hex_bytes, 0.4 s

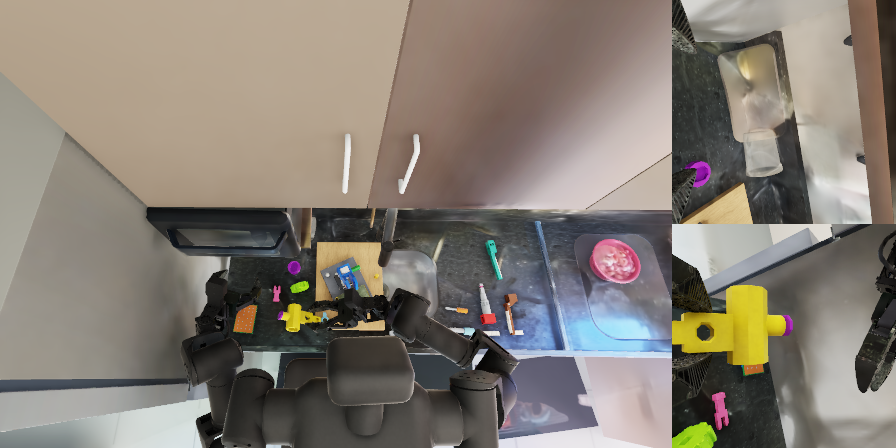R -80 1208 171, -93 38 -6, 3 23 97, 36. L -279 1121 304, 19 56 80, 97 2 -25, 95. Camera 1347, 1 92 39, 100 -1 0

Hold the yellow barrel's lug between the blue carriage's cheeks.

9B96E349995EC69A93FFF81596C9467EC857AC72A5
